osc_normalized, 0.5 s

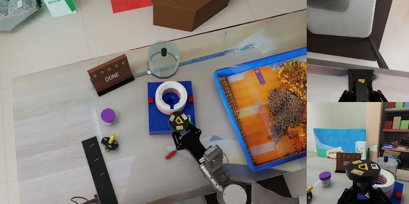R 374 -120 146, 95 30 1, 30 -95 0, 20. L 194 156 27, 3 0 -100, -10 100 0, 20. Camera 160 26 985, 34 -11 -93, -31 -95 0

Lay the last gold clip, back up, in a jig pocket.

[0.000, 0.000, 0.000, 0.000, 0.000, 0.000, 1.00, -0.009, -0.009, -0.064, 0.000, 0.000, 0.000, 0.41]
